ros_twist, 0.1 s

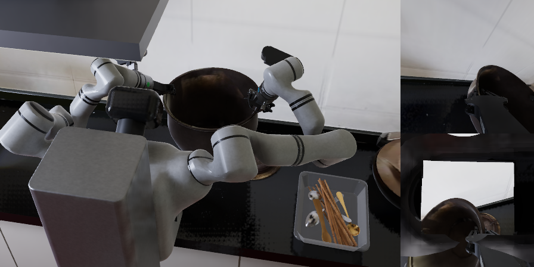R 416 -254 265, 54 21 -81, -12 -94 -32, 18. L 450 18 257, 66 -33 -68, -11 -93 35, 16. Camera -746 -289 1234, 72 13 -68, 17 -98 0

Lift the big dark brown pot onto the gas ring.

right_twist: {linear: {x: 0.050, y: -0.191, z: 0.005}, angular: {x: 0.00, y: 0.00, z: 0.00}}
right_gripper: {position: 0.000}
left_twist: {linear: {x: 0.059, y: -0.189, z: 0.007}, angular: {x: 0.00, y: 0.00, z: 0.00}}
left_gripper: {position: 0.000}
